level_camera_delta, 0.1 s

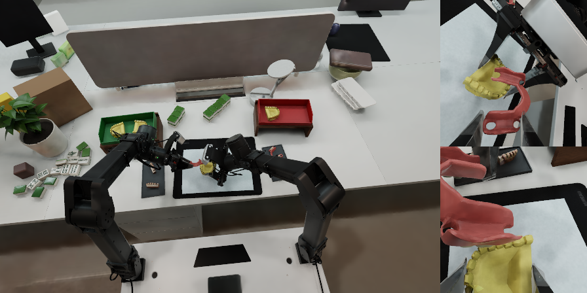R -59 814 414, -77 62 12, 16 0 99, 58. L -133 753 400, 83 56 1, 39 -56 -73, 33. Camera 887, -1 84 54, 100 2 0

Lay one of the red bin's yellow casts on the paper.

R474514483500484502495 L497512497515508501496
